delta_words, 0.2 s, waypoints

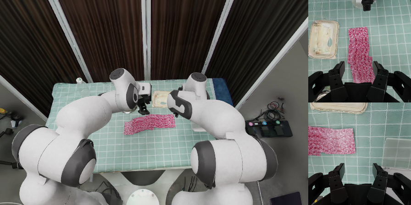R 178 1046 499, -9 99 -10, 100 9 3, 55. L -21 995 521, 38 93 0, 0 0 -100, 56. Camera 1189, 1 87 49, 100 -2 0

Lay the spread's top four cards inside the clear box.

R left 25 down 8 away 11 tipaway 3 tipright 2 open 17 L left 19 away 11 cw 1 open 5
